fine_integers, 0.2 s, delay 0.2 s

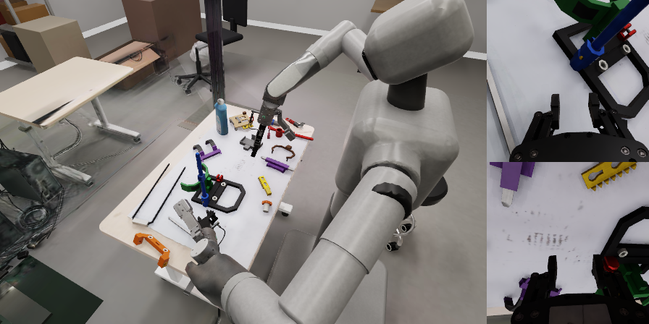R 418 -156 117, 17 22 -96, -30 94 16, 39. L 456 187 61, 55 -67 -50, -51 -74 44, 31. Camera 95 614 844, 32 -65 -69, -90 -44 0
41837,-15604,11667,-4238,28978,2843,3855,45616,18725,6111,22295,-4053,9951,3062

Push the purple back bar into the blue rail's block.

40081,-19549,9785,-1378,30468,1119,3964,45627,18752,6100,22298,-4053,9956,3100
